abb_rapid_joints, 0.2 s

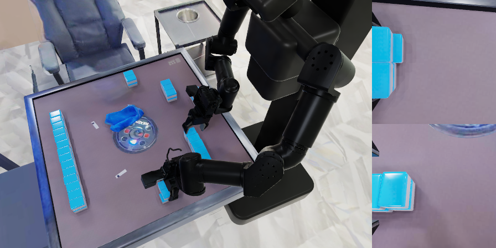R joints -5 -16 66 -107 -91 -67 -84, 281 -40 85, 26 1 -96, -96 0 -26, 76. L joints -42 27 -63 -65 100 42 49, 481 157 27, 26 1 -97, 4 -100 0, 76. Camera 571 581 1116, -22 -53 -82, -92 38 0
T_ROB_R: MoveAbsJ [-4.7,-16.2,66.1,-107.4,-91.3,-66.8,-84.3], vmax, fine, tool0;
T_ROB_R: g_MoveTo 75.8;
T_ROB_L: MoveAbsJ [-41.5,26.5,-63.1,-64.5,99.9,41.8,48.6], vmax, fine, tool0;
T_ROB_L: g_MoveTo 76.0;

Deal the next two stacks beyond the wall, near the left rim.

T_ROB_R: g_MoveTo 74.6;
T_ROB_L: MoveAbsJ [-41.5,26.9,-62.9,-65.4,100.4,41.9,49.3], vmax, fine, tool0;
T_ROB_L: g_MoveTo 92.1;
